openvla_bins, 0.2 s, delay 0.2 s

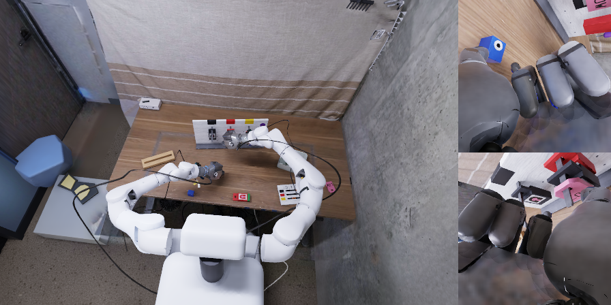R 12 -77 1459, -4 -22 98, 100 -4 3, 52, tips -26 -133 239, -24 -191 239, -4 -138 138, 19 -142 130, 32 -145 124. L -79 108 1513, -2 -25 97, 100 -3 1, 40, tips -51 143 230, -49 190 231, -18 138 131, 4 142 127, 23 145 123. Camera 1394, 2 -54 -84

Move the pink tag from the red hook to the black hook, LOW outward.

127 126 139 128 128 128 146 128 128 128 128 128 128 128 128 128 128 128 128 128 128 128 128 128 128 128 128 128 117 128 128 128 128 128 128 128 128 128 128 128 128 128 128 128
